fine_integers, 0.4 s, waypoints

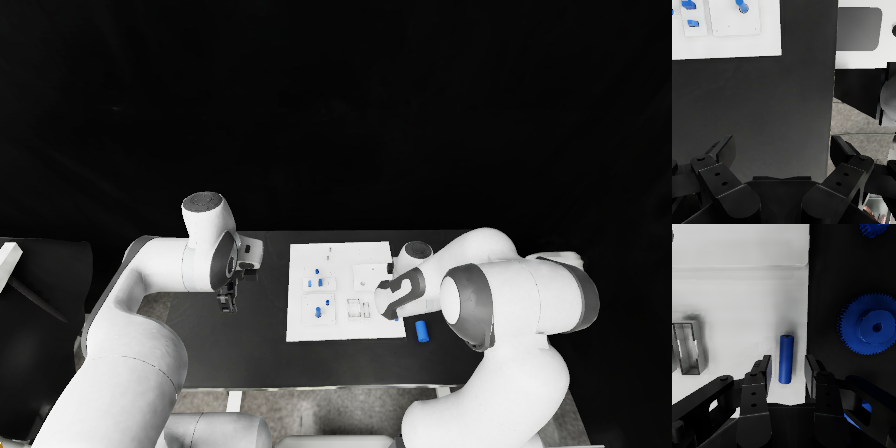R 418 -216 44, 0 1 -100, 2 -100 -1, 31. L 331 247 307, -2 1 -100, -100 1 2, 85. Camera -111 21 1093, 65 -3 -76, -2 -100 2
41817,-21553,4357,-31363,-329,75,3079,33125,24653,30730,22056,-22322,-288,8496

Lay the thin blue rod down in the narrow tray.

41720,-21328,3601,-31455,488,-72,3069,33123,24652,30726,22055,-22322,-289,8493
